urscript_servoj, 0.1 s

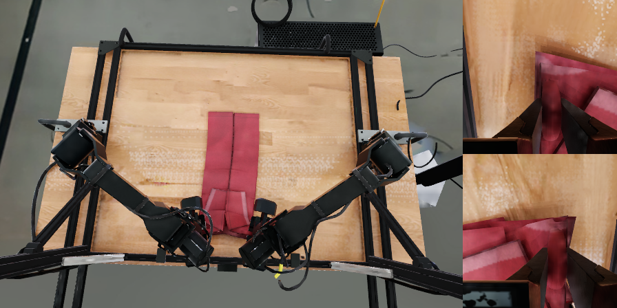R joints 38 125 96 -44 9 -131, -277 -63 58, -6 32 -95, -97 19 13, 12. L joints -38 126 92 -41 -9 131, -276 74 38, -5 -30 -95, 98 18 -11, 12. Camera -253 -2 913, 25 0 -97, 4 -100 1
servoj([0.6688, 2.1895, 1.6810, -0.7673, 0.1487, -2.2860]) # right
rq_move(218) # right
servoj([-0.6707, 2.1990, 1.6121, -0.7115, -0.1496, 2.2878]) # left
rq_move(218) # left

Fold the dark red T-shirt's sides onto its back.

servoj([0.6777, 2.2087, 1.6923, -0.7661, 0.1661, -2.2838]) # right
rq_move(255) # right
servoj([-0.6780, 2.2187, 1.6240, -0.7128, -0.1642, 2.2848]) # left
rq_move(255) # left
